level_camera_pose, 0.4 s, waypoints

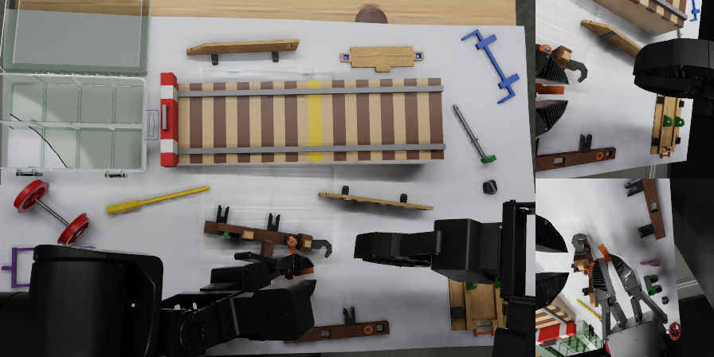R 181 577 -50, -68 74 -3, -72 -65 26, 21. L 108 639 -90, 70 70 12, 18 -1 -98, 17. Camera 699, 9 99 7, 100 -9 0
R545644238432574497428435526021 L527660228570570512518499402017

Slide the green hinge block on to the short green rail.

R533643222452584475413458526026 L518649236572565523529501404017
